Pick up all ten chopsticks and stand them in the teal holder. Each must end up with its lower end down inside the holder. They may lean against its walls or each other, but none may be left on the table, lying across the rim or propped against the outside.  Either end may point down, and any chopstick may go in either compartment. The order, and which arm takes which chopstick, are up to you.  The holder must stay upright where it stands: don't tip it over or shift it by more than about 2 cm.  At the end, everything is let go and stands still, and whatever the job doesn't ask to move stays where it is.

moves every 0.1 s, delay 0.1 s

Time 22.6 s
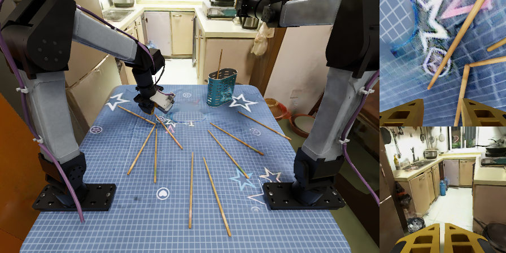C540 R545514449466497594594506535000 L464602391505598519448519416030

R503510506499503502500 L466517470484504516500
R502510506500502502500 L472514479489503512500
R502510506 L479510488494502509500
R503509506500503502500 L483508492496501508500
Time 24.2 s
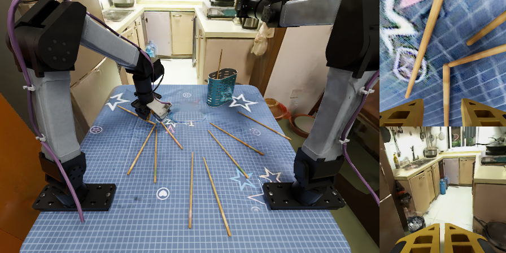C540 R545515449466497594594506535000 L460607390499599515443511419030

R504509507500503502500 L493488496
R504509507500503502500 L494488496
R504509506500503502500 L494488495
R503509506500503502500 L494488495
R503509506500503502500 L494488496
R503509506500503502500 L494488496
R504509507500503502500 L494488496
R504509507500503502500 L494488496
R503509506 L494488495
R502509506 L494488495
R502509506 L495490496
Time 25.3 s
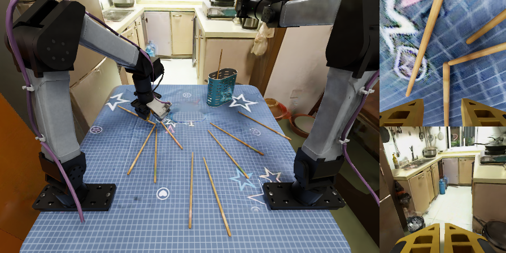C540 R546515449466497594594507534000 L460606390499599515443512419030

R502507506 L495493495
R502507506 L495494496
R502507506 L495494496
R503507506 L495494496
R502507506 L496494496
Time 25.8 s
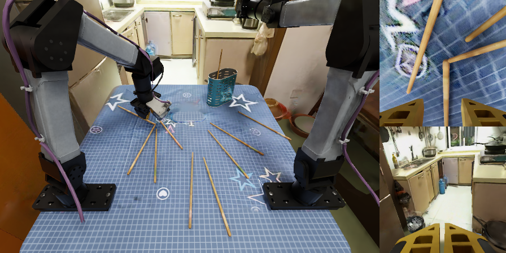C540 R546515449467497594594507534000 L460606390499599515443512419030

R502507506 L496494496
R501507505 L495494496
R501508505 L496494496
R501508505 L496494496
R501507505 L496494496
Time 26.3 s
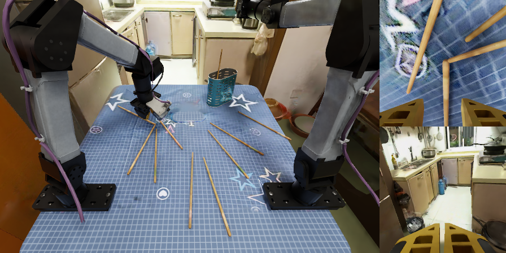C540 R546515449467497594594507533000 L460606390499599515443512419030

R501506505 L496494496
R501506505 L496494496
R502506505 L496495497
R501506505 L497496498
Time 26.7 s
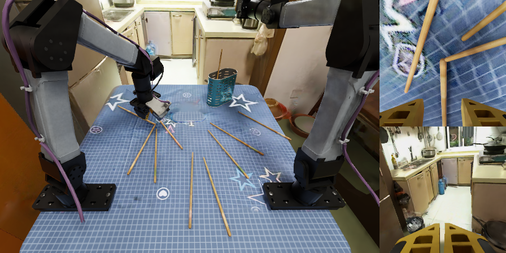C540 R546515450467497594594507533000 L459605389498599514443511418030

R501507505 L498498499
R500507505
R500508505
R500508505
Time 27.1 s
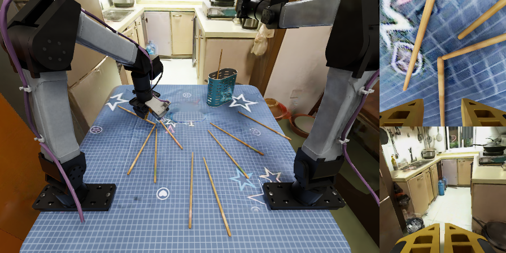C540 R546515450467496594594508533000 L459605388497599514443510418030

R500507504
R501507504
R501507504 L499508506499498501500
R500507504 L497518511496497502500
R500506504 L496524511495497503500
R500506504 L495534506492498504500
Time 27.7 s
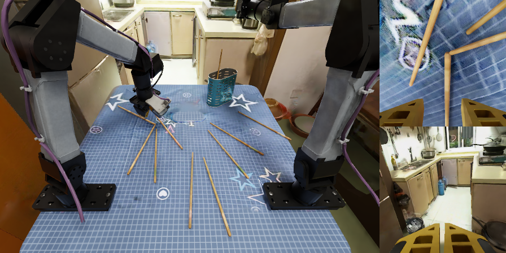C540 R546515450467496594594508533000 L459604391497599515444511418030

R500506504 L494536497491499504500
R500506504 L496531496492499503500
R500506504 L497526496493499503500
R500506504 L497525496493499503500
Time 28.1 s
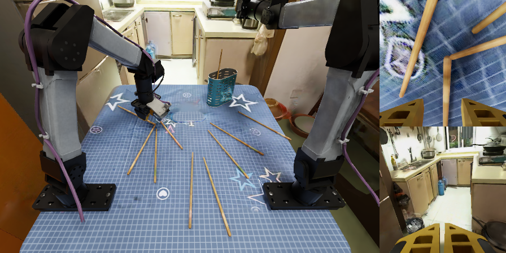C540 R546516450468496595594508533000 L458610392495599510445505417030

R500505502 L497526495493499503500
R501502501 L496526493493499503500
L496526490492500503500
L496525489492500503500
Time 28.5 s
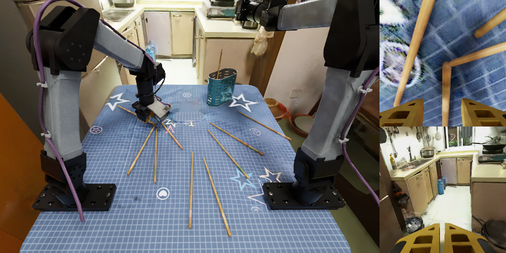C540 R546517451468497595594508532000 L458612392493600507445503417030

L497523489493500503471
L498519489494500502471
L498517490495500502490
L498516490495500502500
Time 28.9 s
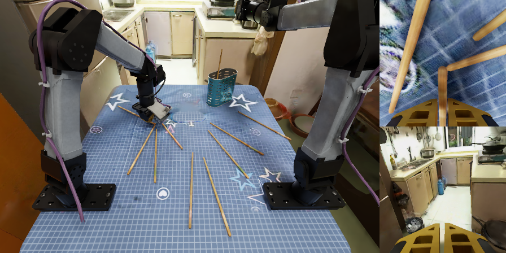C540 R546517451468497595594508532000 L458614391493600506445501417005

L498515490495500502500
L499514491496500501500
L503500489496499499497
L507486488497498497497
L511472487498497495497
L511473490499497495497
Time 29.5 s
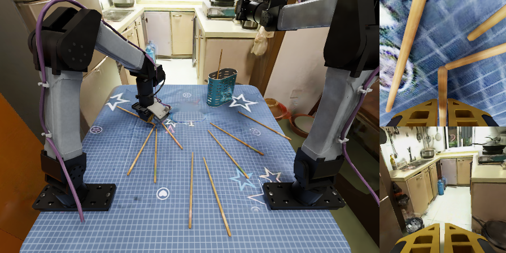C540 R546517451468496595594508532000 L457612390492600505446500416005

L520471496500495490497
L529475497500493486497
L527483496498494487497
R505504495498499497536 L532480499500493484497
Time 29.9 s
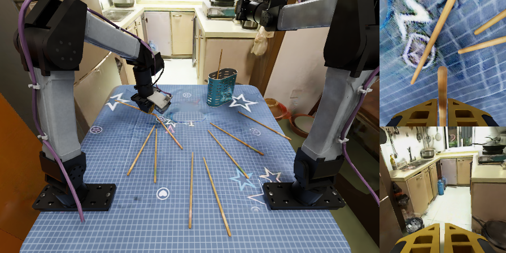C540 R546517451468496595594508532000 L460602392499600510451508413005

R511508490495498495536 L536477503502492482497
R512509488494498494522 L535478504502493483497
R515515485491497491500 L538474508503493481497
R515519481489496488500 L540472511504492479497
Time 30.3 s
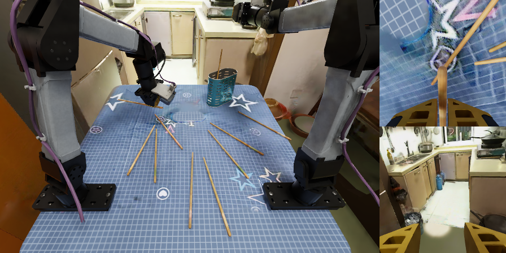C540 R549522451469502595595508531035 L467595394510599514460517410005

R512518480490495488500 L539474511504493480497
R511523478488494488500 L541470513506493479497
R509528477487493488500 L544467516507493477497
R507528476486493488500 L543466518507494477497
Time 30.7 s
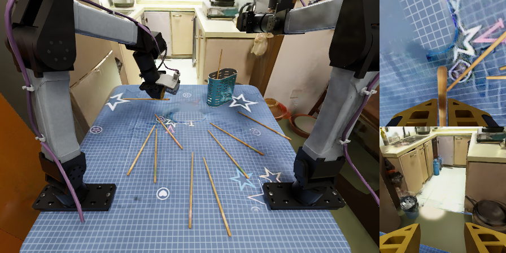C540 R554532449468516593595503532035 L474588397521596518471524407005

R505529474486493488500 L544462520508494476497
R504530472486492488500 L545459520508494475497
R504528472486492488500 L545459518508495476497
R504529471486492488500 L545455518508495475497
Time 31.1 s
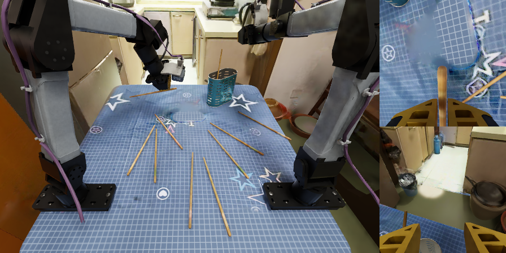C540 R556544444467533589594498535035 L481580401534591525483532407005

R503531469485492488500 L545453518508495474497
R502530469485492490500 L542455516507496475497
R502531468485492489500 L542455516507497476497
R503531468485492489500 L542454516506497476497
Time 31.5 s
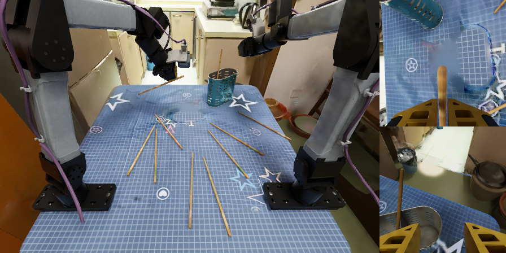C540 R557556439468549581591494540035 L488570406545583532496538407005

R503532468485493489500 L542455516506498476497
R503534467484493489500 L543460517505498476497
R503535466483493489500 L543467518503498476497
R502535466483492489500 L543472519502498477497
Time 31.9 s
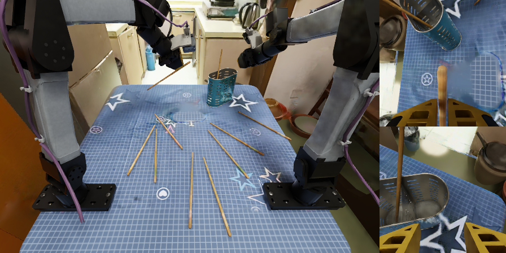C540 R558568432469564570588492546035 L496558410557573539510541409005

R503538465481492488500 L544470520502498477497
R504542463480492487500 L545469520502498476497
R503543464480492488500 L543471519502499478497
R503548461478492488500 L543468518502499477497
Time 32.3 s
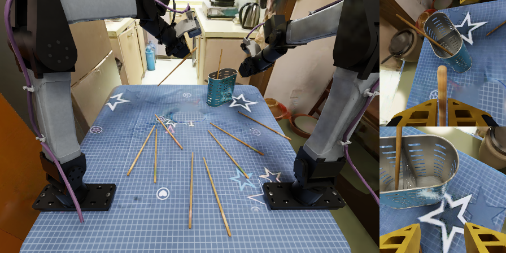C540 R559576426472574562585490551035 L502549413564563543521539411005

R503550458477491488500 L543464519503499476497
R504545459478492489500 L541466517503500477497
R504544458477492489500 L542464517503500476497
R504543457477492489500 L542462517503500475497
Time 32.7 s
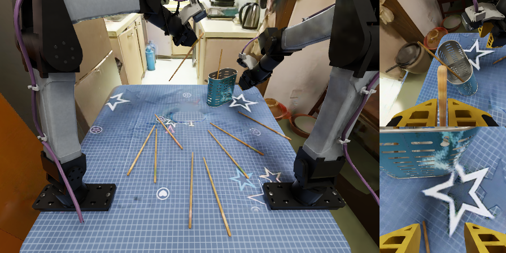C540 R560588418477585547582490557035 L509539417571552548533536413005

R504539459479492490500 L540466516503501477497
R505536459479492491500 L540465518503499476497
R506532461480492491500 L540464522503496474497
R504523467484494493500 L535472519503497479497
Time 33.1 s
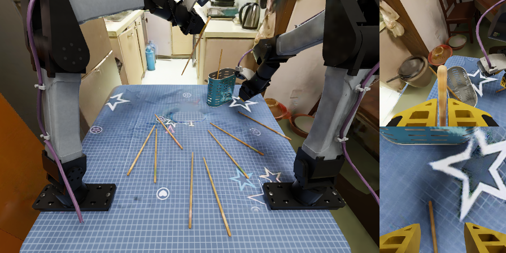C540 R562597411483592534578492562035 L515528421577538552543529415005

R504521466484494494500 L535470518504497477497
R504520465484494495500 L535466518504497474497
R503518469485495496500 L531471516505498478497
R503518470485495496500 L532473515504498477497
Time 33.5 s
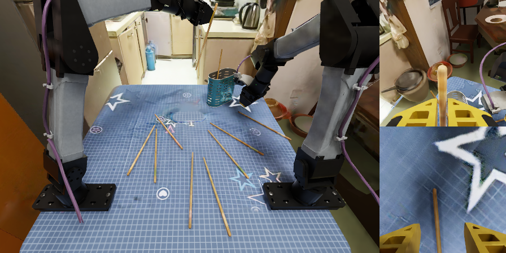C540 R563602407486595527576493564035 L522520424580525555551520416005

R503517471486495496500 L532475514503498476497
R502516475489495496500 L532489515501498478497
R501515479491496497500 L531502513500499481497
R500512482492496498500 L525507512501499486497
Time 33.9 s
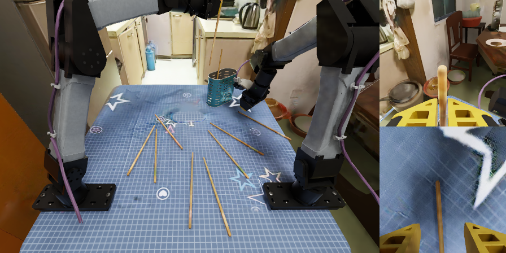C540 R564605405488597522575494566035 L527515426581513557556509418005

R500510490495496498500 L519507509502500489497
R499508496498496499500 L516509507503500491497
R498508498499496499500 L515511506503501493497
R498503496499497500500 L514511504503501495497
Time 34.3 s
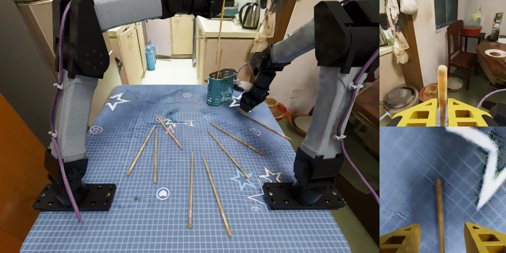C540 R564607405489597522575493566035 L529514427581507558558504419005

R499500494498497500500 L512508502503502496497
R499496493498498500500 L511509502502502497497
R499494492497498501500 L510509501502502498497
R499491493498498501500 L509508501501502499497
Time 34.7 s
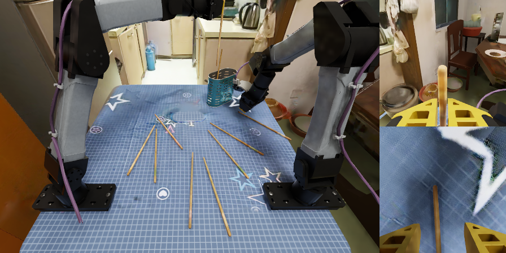C540 R564607406489596525575492566035 L529515428581508558558503419005

R499490493 L509508500
R499491493 L509508501
R499491493 L509507501502502498497
R499491493 L509506501502502498497
R498491493 L509506501502502498497
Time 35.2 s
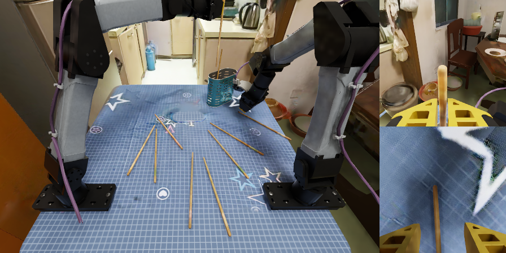C540 R564607406489596525574492566035 L529515427581509558558503419005

R498491493 L509506501502502498497
R499491493 L509505501502502498497
R499491493 L509506501502502498497
R499491493 L509506501502502498497
R499491493 L509505501502502498497
R499491493 L509505501502502498497
R499491493 L509505501502502498497
R499491495 L509505501502502498497
R499491496 L509506501502502498497
R498494499 L508505502502502498497
R498496500 L508505501502502498497
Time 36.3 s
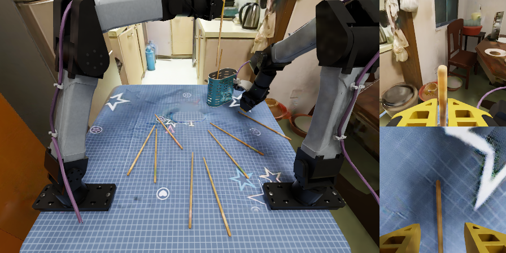C540 R564606405489597523574492567035 L529515427581508558558503419005

R498496501 L508505501502502498497
R498496501 L508505501
R498496501 L508505501
R498496501 L508505501
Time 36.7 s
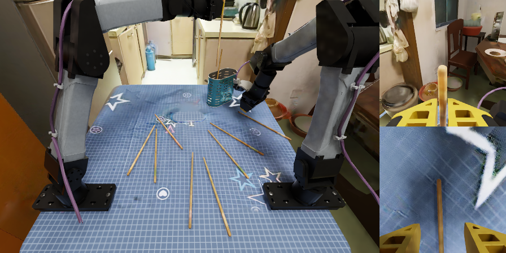C540 R564606405489597523574493567035 L530515428581508558558503419005

R498496501 L508505501
R498496501 L507506501
R498496501 L507505501
R498496502 L506505501
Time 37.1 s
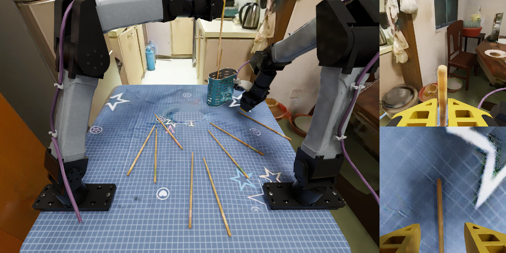C540 R564606404489597523574493567035 L530515428581507558558504419005

R498496502 L506505501
R498498501 L506505501
L506505501
L506505501
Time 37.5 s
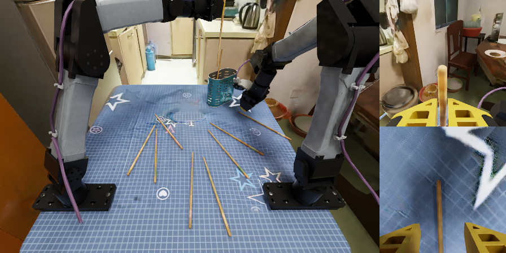C540 R564605405488597523573493567035 L530515428581507558558504419005

L506505501
L506505500
L505504500
L504503499
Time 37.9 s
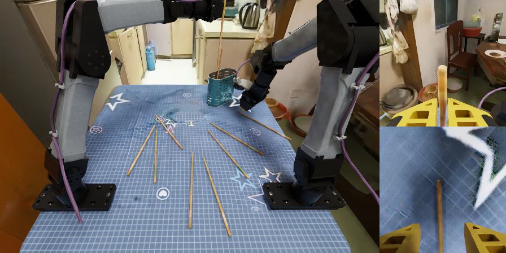C540 R564605405488596523573493567035 L530516428581507558558504419005

L504503499
L504503500
L504502499
L504502499
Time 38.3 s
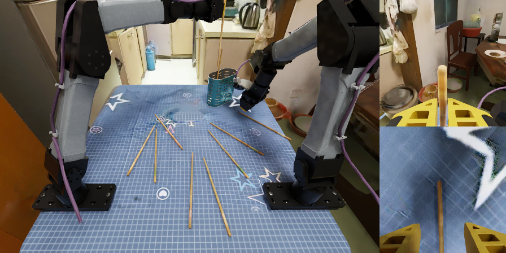C540 R563605405488596523573493568035 L531516428581507558558504418005

L504502500
L504502500
L504502499
L504502499
L504502500
L508515504499501499497
L512529509498501498497
L512529509
R498507503498500500500 L509537511497501499497
R495515507497499500500 L503535510497502499497
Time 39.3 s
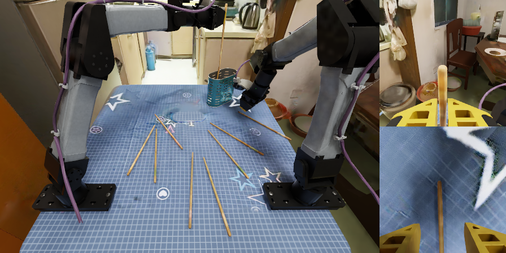C540 R563605405488596523573493568035 L533524430581508558558501418005

R494518508496499500500 L500527509498502498497
R495525505494499499500 L500530510497502498497
R496531500492499499500 L500535511496501499497
R497528499493499499500 L498533511497500499497
